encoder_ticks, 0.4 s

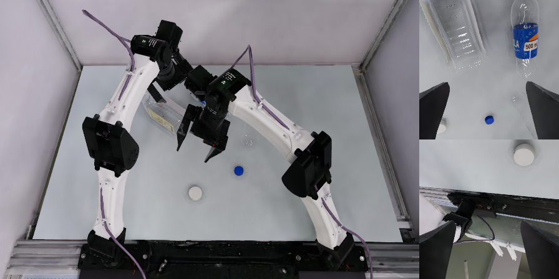R joints 47 126 132 -83 -18 63, 244 77 206, -7 37 -93, -26 -90 -34, 80. L joints -19 129 137 -75 -12 -56, 472 146 201, 45 6 -89, 57 -78 24, 90. Camera -175 16 959, 52 2 -86, 1 -100 -2
2580,3476,3548,1101,1839,2765,80,1831,3510,3610,1198,1913,1411,90

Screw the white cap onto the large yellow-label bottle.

2646,3529,3503,1120,1956,2685,80,1875,3595,3680,1154,1871,1386,91
